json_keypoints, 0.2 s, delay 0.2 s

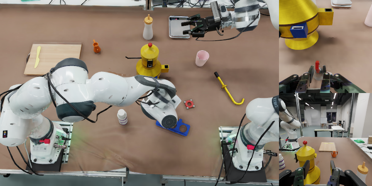R 506 -186 315, -7 98 -19, 100 7 0, 51. L 251 -92 25, 71 3 -71, 4 -100 0, 23. Camera -285 17 1158, 44 2 -90, 3 -100 -1
{"right": {"points": [514.4, -303.0, 337.9, 470.0, -188.2, 315.5, 541.2, -182.9, 315.2]}, "left": {"points": [166.3, -95.4, 109.7, 251.9, -113.5, 24.9, 250.4, -71.0, 25.0]}}

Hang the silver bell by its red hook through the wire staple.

{"right": {"points": [514.4, -303.0, 337.8, 469.6, -188.2, 315.4, 541.5, -182.8, 315.1]}, "left": {"points": [166.0, -94.5, 123.1, 251.2, -100.7, 38.2, 250.5, -80.6, 38.4]}}
